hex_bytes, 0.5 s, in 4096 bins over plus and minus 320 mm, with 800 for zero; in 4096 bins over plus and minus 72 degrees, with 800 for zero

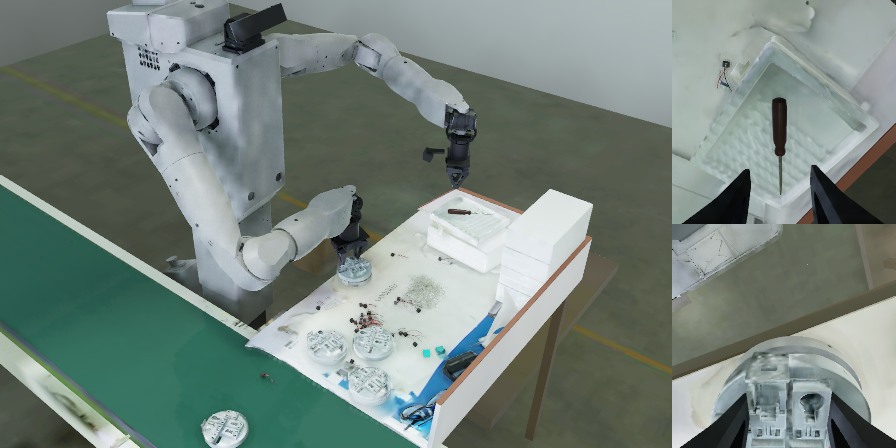R 40 1305 1716, 1 100 1, 88 -1 47, 46. L 361 1117 1855, 0 100 1, 13 -1 99, 37. Camera 1348, 0 56 83, 100 0 0

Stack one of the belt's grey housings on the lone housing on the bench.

7F18078087FC7F3803591800800800800800800952
